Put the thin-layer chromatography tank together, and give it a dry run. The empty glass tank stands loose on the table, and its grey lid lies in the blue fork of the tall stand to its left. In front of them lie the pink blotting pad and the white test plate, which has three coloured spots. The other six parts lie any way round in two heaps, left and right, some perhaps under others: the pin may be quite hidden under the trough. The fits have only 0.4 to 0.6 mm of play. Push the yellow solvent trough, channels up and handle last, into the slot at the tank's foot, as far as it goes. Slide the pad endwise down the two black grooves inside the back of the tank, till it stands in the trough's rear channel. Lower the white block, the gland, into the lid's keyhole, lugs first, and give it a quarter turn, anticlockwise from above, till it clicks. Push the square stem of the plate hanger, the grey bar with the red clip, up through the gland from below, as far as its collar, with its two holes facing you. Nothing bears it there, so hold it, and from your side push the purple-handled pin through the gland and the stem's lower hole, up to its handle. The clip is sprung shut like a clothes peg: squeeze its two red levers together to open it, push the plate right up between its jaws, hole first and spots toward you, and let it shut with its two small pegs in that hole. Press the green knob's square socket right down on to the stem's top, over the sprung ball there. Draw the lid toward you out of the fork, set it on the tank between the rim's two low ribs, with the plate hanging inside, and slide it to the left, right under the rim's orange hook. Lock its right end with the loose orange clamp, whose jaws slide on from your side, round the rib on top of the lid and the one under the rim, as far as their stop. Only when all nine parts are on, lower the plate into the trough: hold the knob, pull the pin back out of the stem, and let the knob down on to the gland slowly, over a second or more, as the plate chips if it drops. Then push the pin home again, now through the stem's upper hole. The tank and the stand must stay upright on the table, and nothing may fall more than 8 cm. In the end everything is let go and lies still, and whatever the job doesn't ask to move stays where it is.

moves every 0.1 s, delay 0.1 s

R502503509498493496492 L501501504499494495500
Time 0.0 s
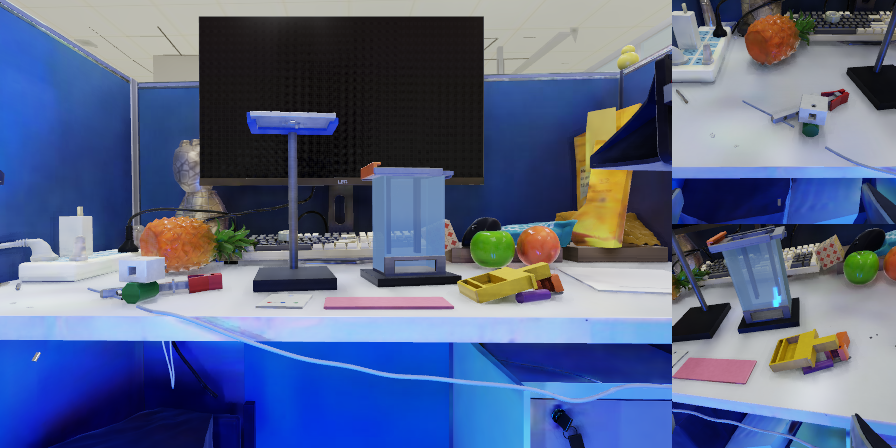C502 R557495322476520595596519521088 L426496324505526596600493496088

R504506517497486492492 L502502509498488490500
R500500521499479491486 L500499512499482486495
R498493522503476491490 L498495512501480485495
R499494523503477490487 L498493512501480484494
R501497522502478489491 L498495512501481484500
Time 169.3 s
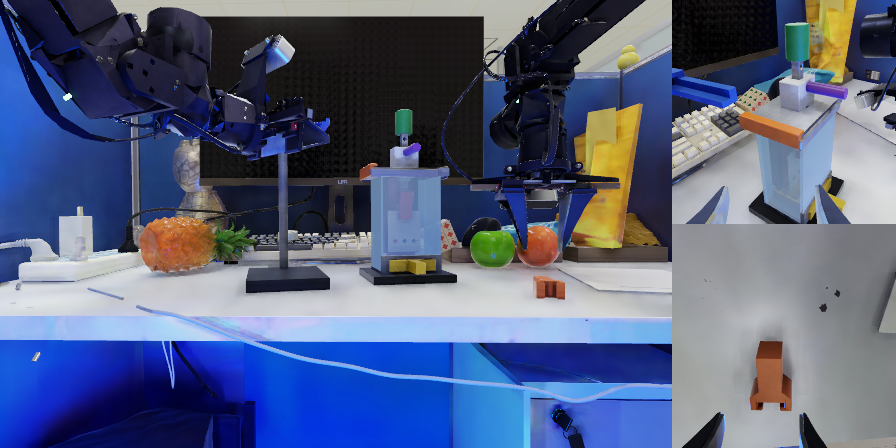C502 R564512373497599488597500476036 L494478382573507568568500427042

hold
hold
R500512500498500500500
R500522500496500500500
R500526500496500500500
R501524500497500500500
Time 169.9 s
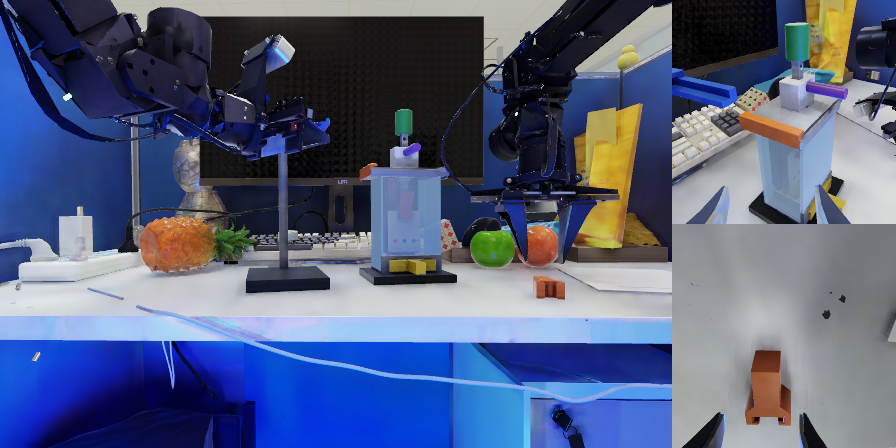C502 R564519373497599483597498476036 L494478382573507568568500427042

R501519501
R500516502
R500510502
R500506502
R500503501
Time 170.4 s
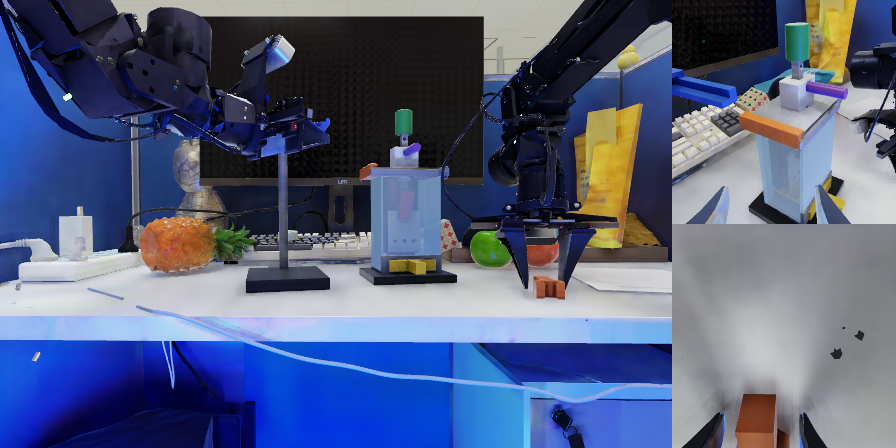C502 R565525373497598482597498476036 L494478382573507568568500427042

hold
R500501500500500500472
R500501500500500500472
R500501500500500500484
R500501500500500500493
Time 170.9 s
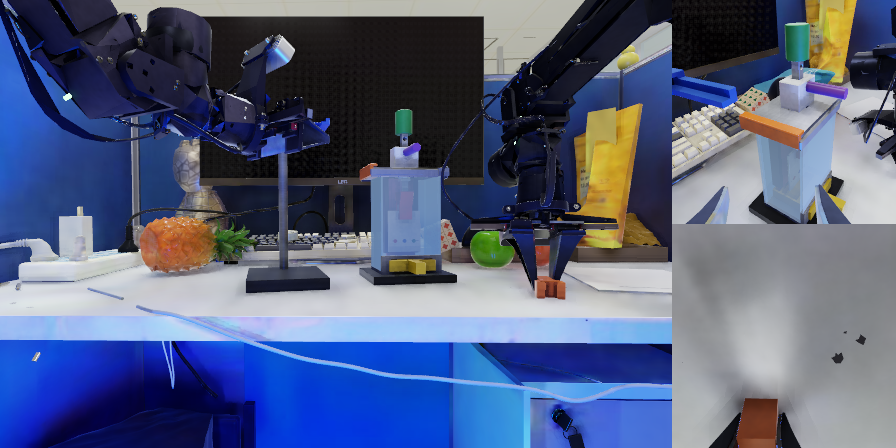C502 R565525373497598483597498476016 L494478382573507568568500427042

R500501499500500500493
R500501499500500500493
hold
hold
R500496499
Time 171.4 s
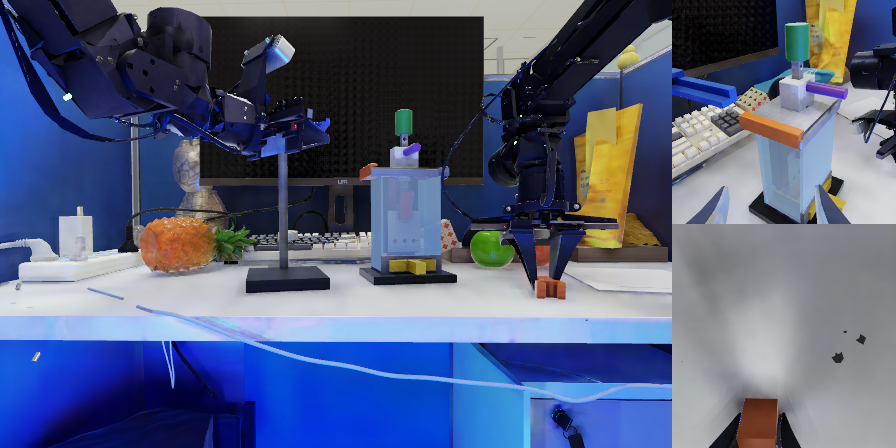C502 R565525373497598483597499476016 L494478382573507568568500427042

R500492499
R500485500
R500480500
R500486499
R500493499
R500495500
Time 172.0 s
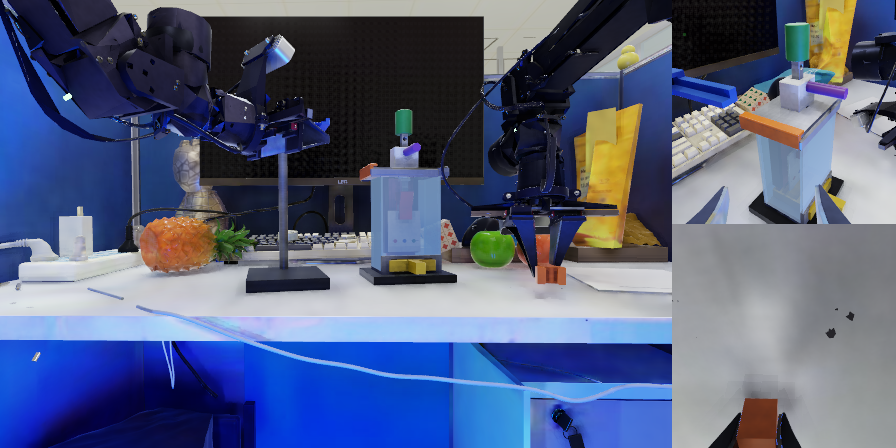C502 R565521373497598482597498476016 L494478382573507568568500427042

R500496501
R500497500
R500497500
R500498500
R500498500
R500498500
R500498500
R500498500
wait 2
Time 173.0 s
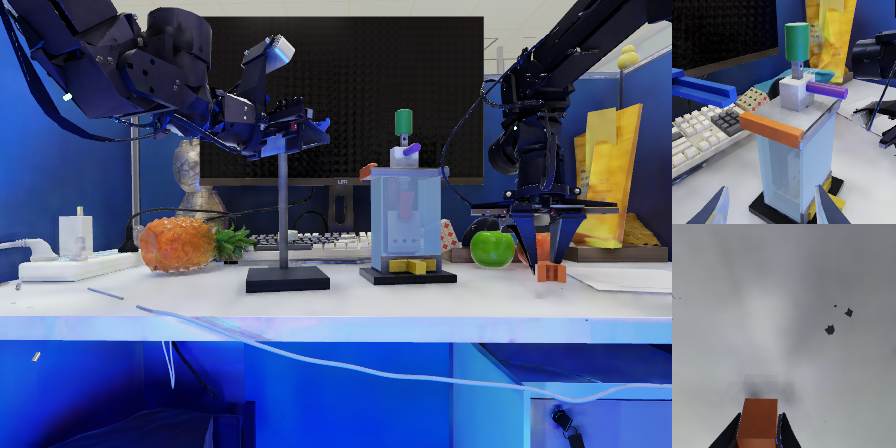C502 R565520373497598482597498476016 L494478382573507568568500427042

hold
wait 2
R497494504505504504490
R495489507510509509490
R493485511514512512490
R493485514515513512490
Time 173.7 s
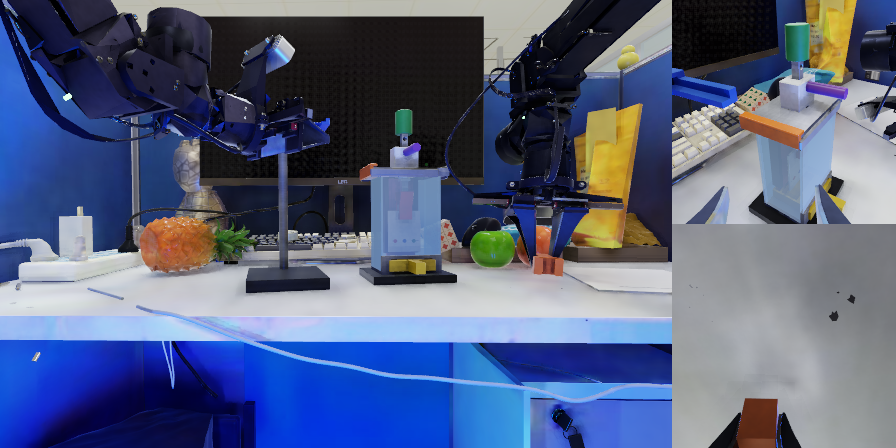C502 R564517373490599489595506471016 L494478382573507568568500427042

R491486514515513512490
R491486514515513513490
R492485515515513513490
R492484516515513513490
R492484516515513513490
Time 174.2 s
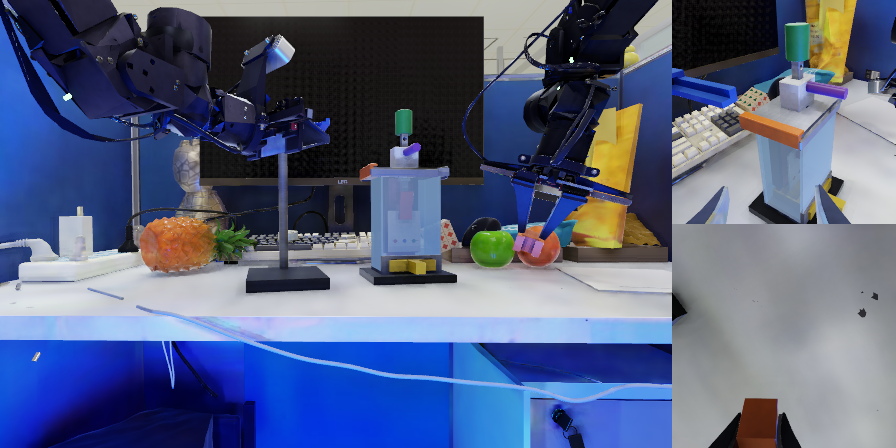C502 R560509377470594516583534455016 L494478382573507568568500427042

R492483516516513513490
R492482516516513513490
R492481517516513513490
R492481517516512513490
R493481516516512513490
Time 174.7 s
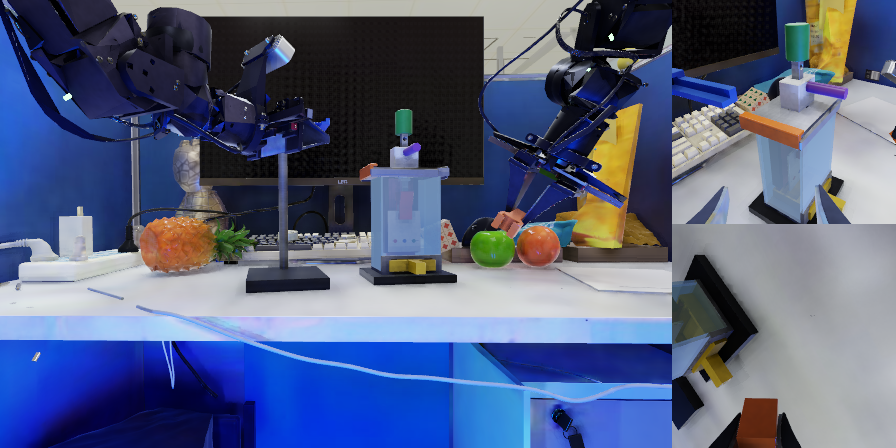C502 R557503380459581542564558449016 L494478382573507568568500427042

R493480516516513513490
R493478516517513513490
R493477517517513513490
R493477517517512513490
R493477516517512513490
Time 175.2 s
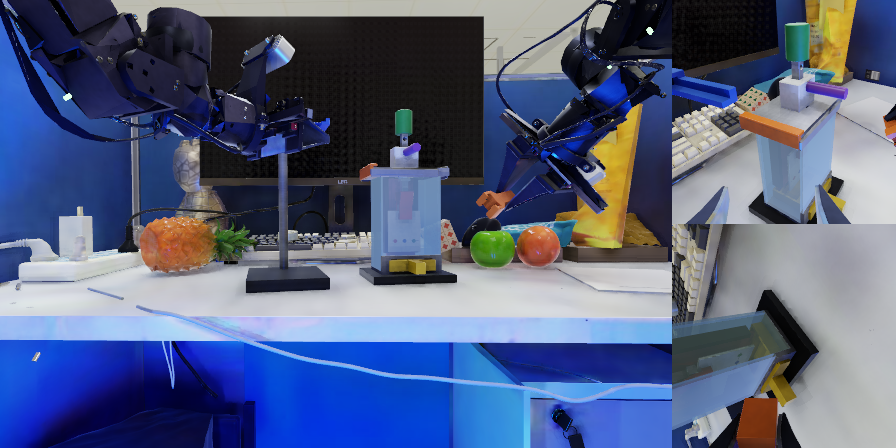C502 R555496384457562566540579453016 L494478382573507568568500427042

R494477515517513513490
R494475515517513513490
R495474515517513513490
R496474514518513513490
R496474513518513513490
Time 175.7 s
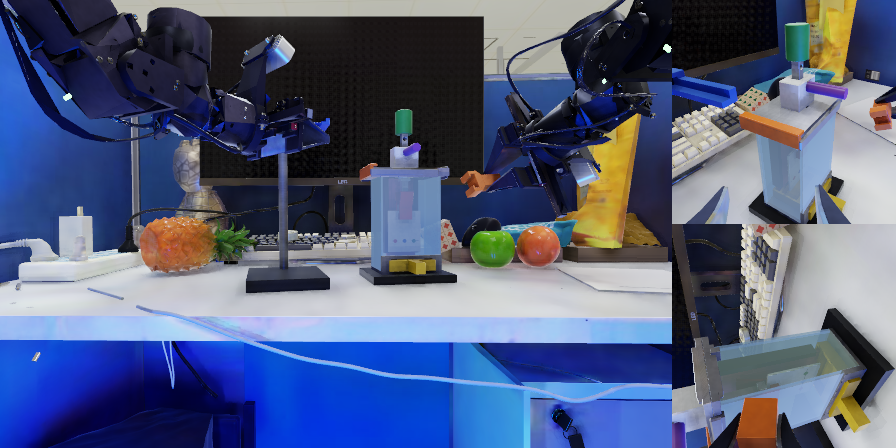C502 R551489388462538584515593465016 L494478382573507568568500427042

R497479513513509509490
R499487513508505505490
R499495512505503503490
R499495512505503502490
R499494512505503502490
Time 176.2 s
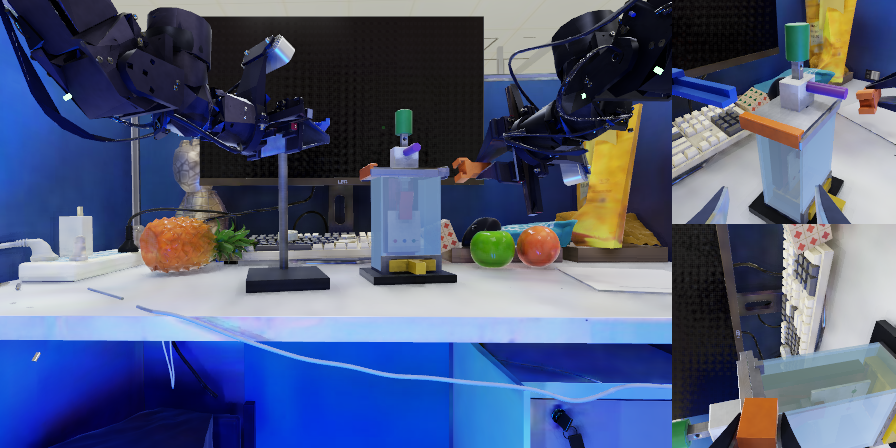C502 R550486392467526591505596474016 L494478382573507568568500427042

R499493510505502501490
R500494507504501501490
R500494504504501501490
R499494504503500501490
R500495504503500500490
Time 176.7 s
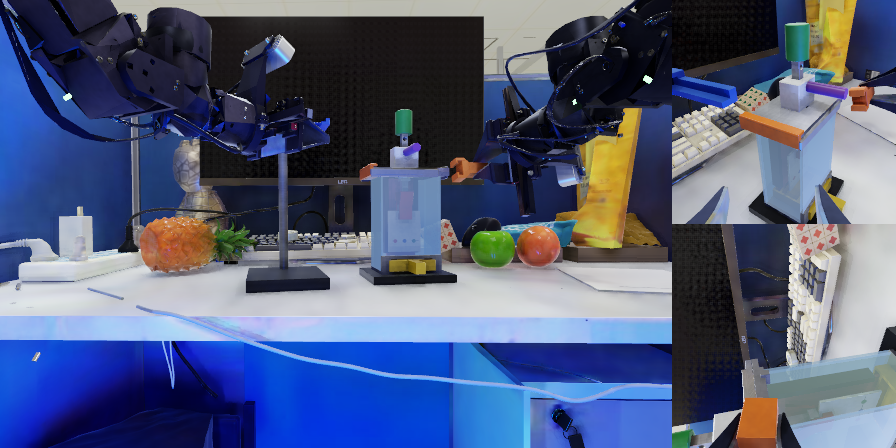C502 R550485394468524592503597475016 L494478382573507568568500427042

R500496503
R499497502
R499497501
hold
hold
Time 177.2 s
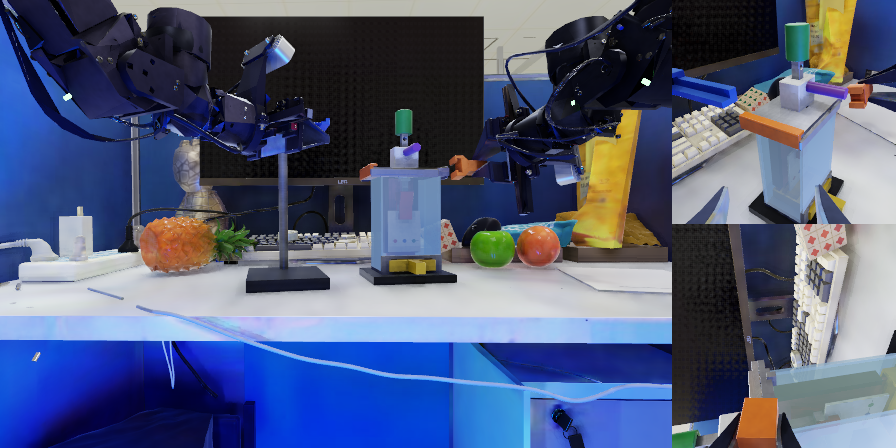C502 R550484394468522592503597477016 L494478382573507568568500427042

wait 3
R500500503
R499500505500500501490
R498501505
R498502505500499502490
R498503503
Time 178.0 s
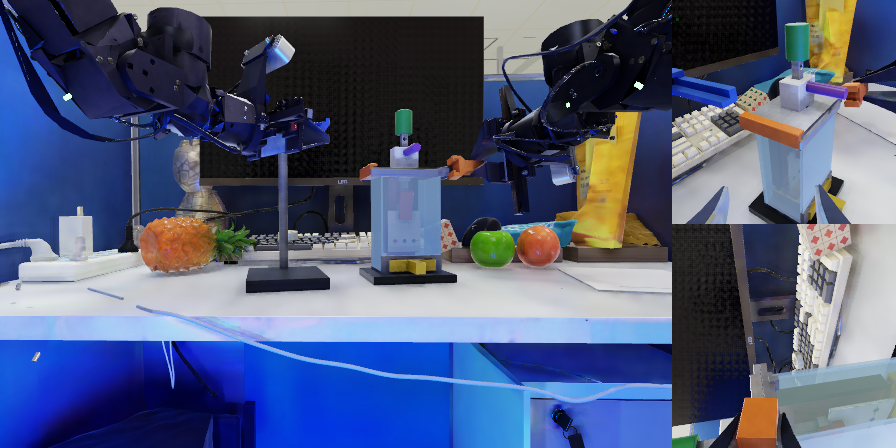C502 R549484396468522592503598478016 L494478382573507568568500427042

R498505501501499501490
R497503500502499501490
R496503500503499501490
R495503500506499502490
R495503500510499502490
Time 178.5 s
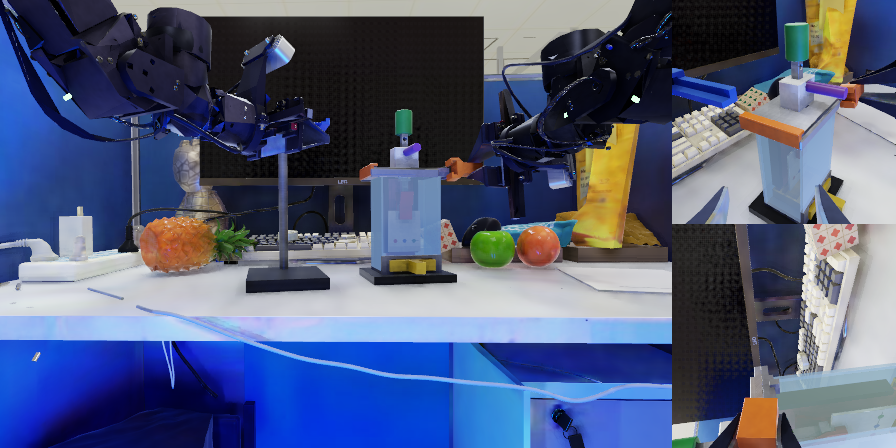C502 R548485397467516593502599484016 L494478382573507568568500427042

R498501502512500502490
R498501504512500502490
R498501502507499502490
R499501499503499501490
R499502498
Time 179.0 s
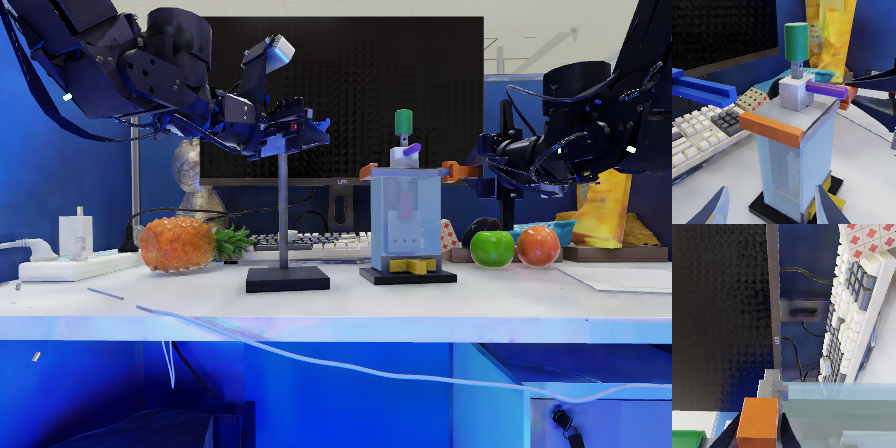C502 R548485399467501594500600499016 L494478382573507568568500427042

R499502499
R499502499
R499502499
R499502499
R499502499
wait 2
R499501505
R498500510
R497500514
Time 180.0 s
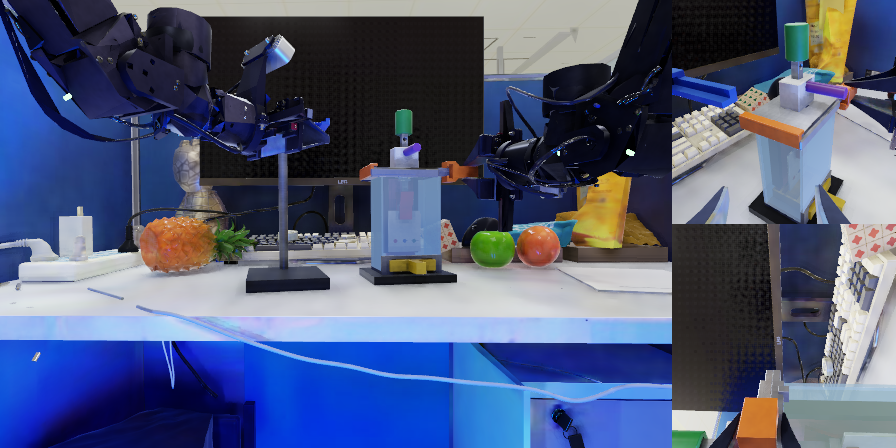C502 R548485400467500594499600499016 L494478382573507568568500427042

R497500514
R498500509
R498500507
R498500508
R498500509
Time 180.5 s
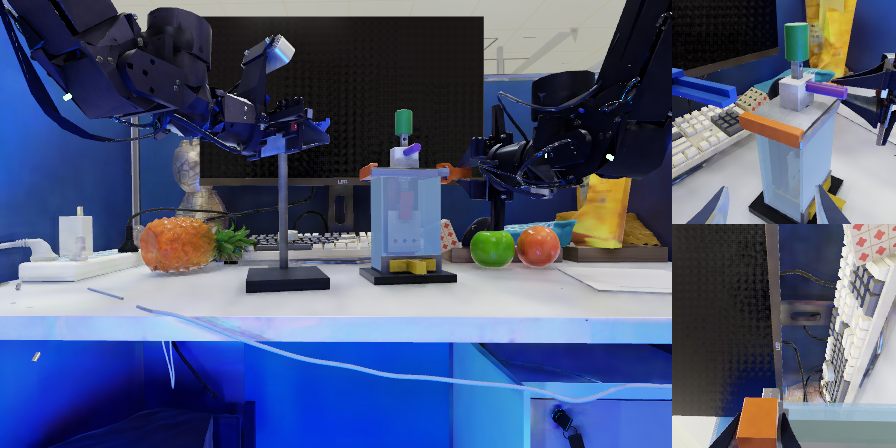C502 R547485404467501594499600499016 L494478382573507568568500427042

R498500507
R498500507
R498500508
R498500506
R499500503
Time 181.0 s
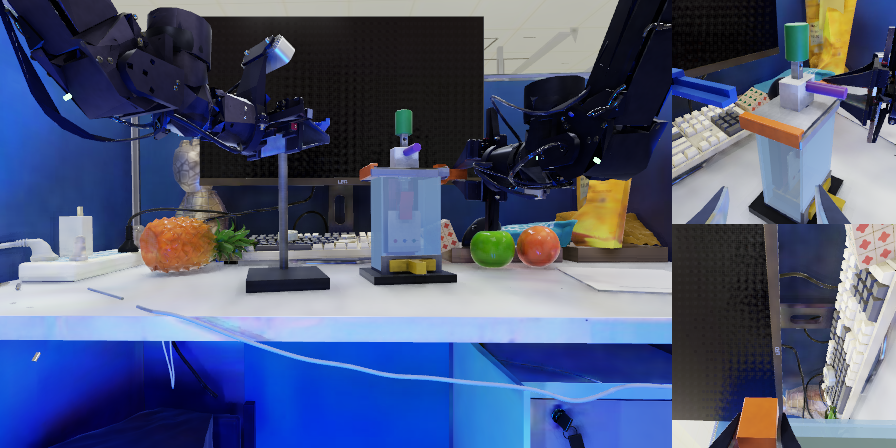C502 R547485408467501594499600499016 L494478382573507568568500427042

R499500502
R499500502
R499500502
R499500502
hold
hold
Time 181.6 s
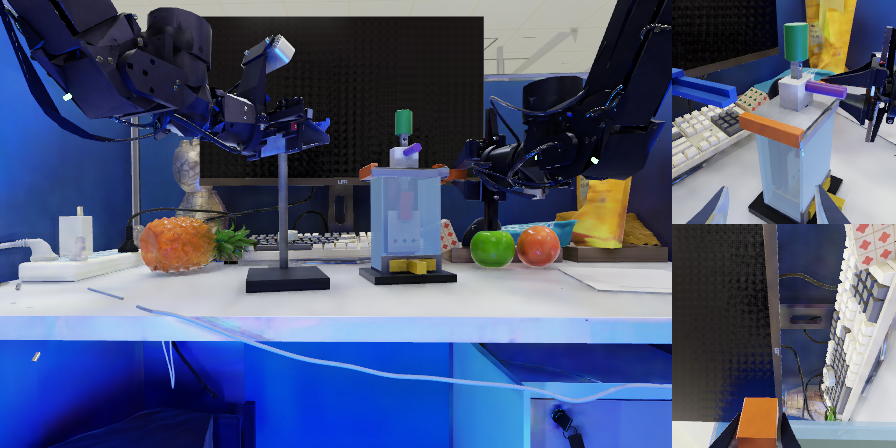C502 R547485408467501594499600499016 L494478382573507568568500427042

hold
hold
R499500500500499500517 L498501500505497504500
R499500500500499500517 L497502501511494508500
R500500499500500500513 L497502502515493510495
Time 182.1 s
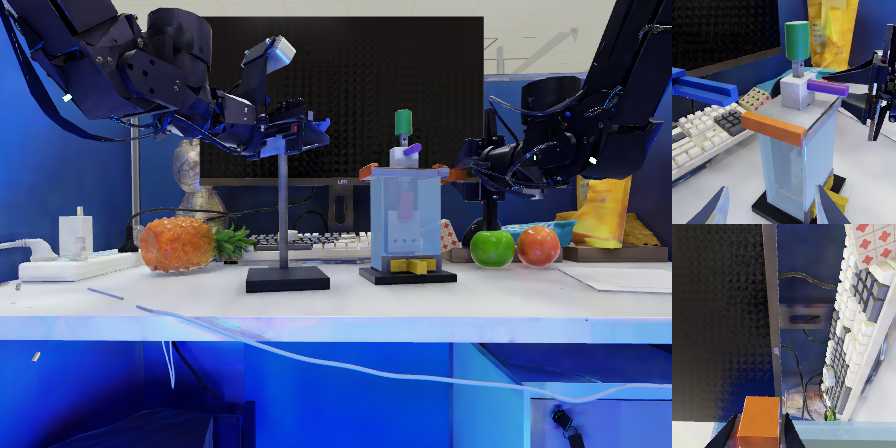C502 R546485408465501594499600498030 L493479382571506571570506429042

R504500500 L497500503517493511495
R508500487 L498501503516492511494
R511500474 L500502502516492512500
R509492477503499497500 L503501502516492512495
R504487486505496493500 L505501503516492512500
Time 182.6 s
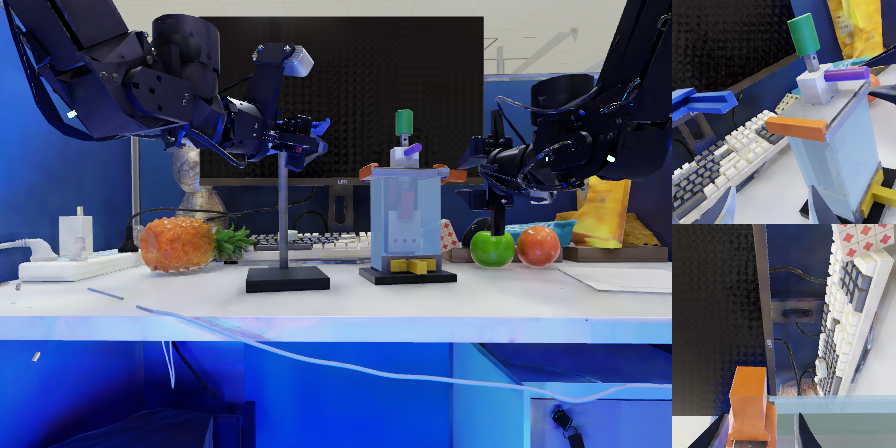C502 R548487402466503594501600497032 L493479383562500579574535442033

R498485493506494490500 L508501503516492511495
R496485496506493488500 L509501503517492511500
R495485498506493486500 L513499503517491511500
R495484499507493485500 L516497503517491511500
R494483499508492484500 L520497502516492511500
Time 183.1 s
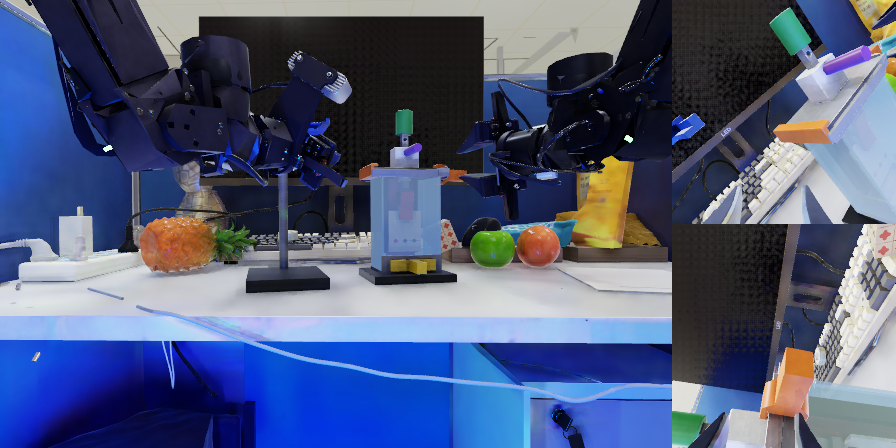C502 R546481400457502590516598506032 L498480385554492584571558460029

R494483499508491484500 L522498502516492511500
R494483498508491483500 L525499503516491511500
R493483498508491482500 L526499503516491511500
R493484498508490481500 L528499502516491512500
R493485498508490481500 L530499502516491512500
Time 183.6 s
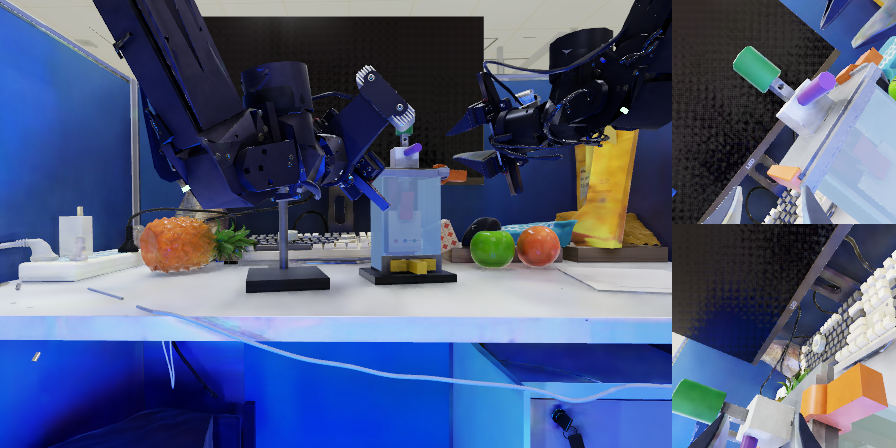C502 R543473400444504583541588524032 L512480387546478586561578487029

R494486498508490481505 L532499502516491511500
R494487498508491482505 L532500502516491511500
R496492498505494488500 L519499501510494508500
R496492498505494488500 L505499500504497504500
R495490498507492485500 L499497501
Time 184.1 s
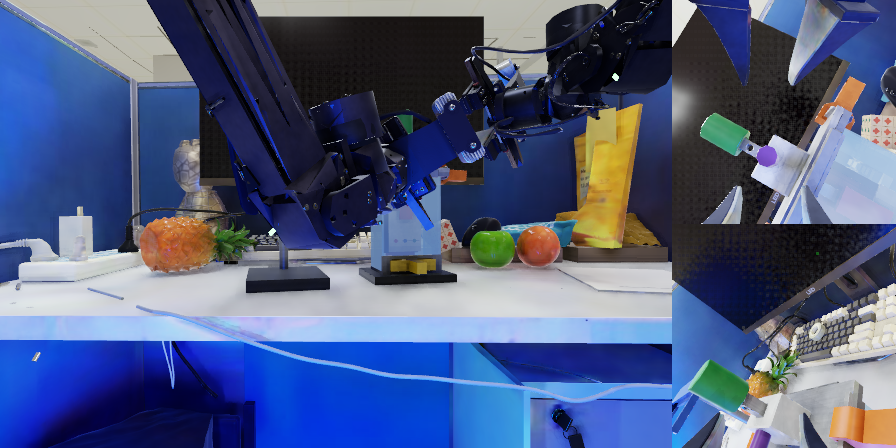C502 R540469400436509576555574538036 L525481387543469585550586506029

R494488498508490482500 L497498502
R494489497508490482500 L498498501
R494491497508490482500 L498499501
R494493497508490481500
R494494497508490481500
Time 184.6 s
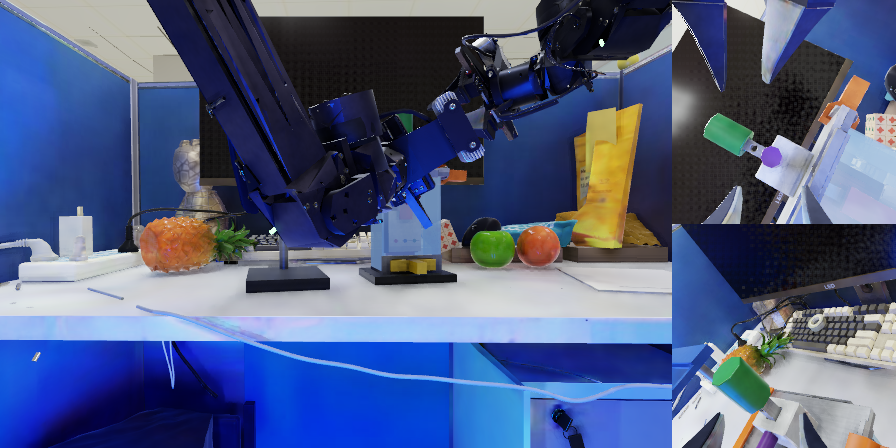C502 R537463400428519567566548558036 L524480387542469585550587508029

R493499497507490482500
R493500497506490482500
R493499497506490482500
R495501497504493488500
R495502497504493489500
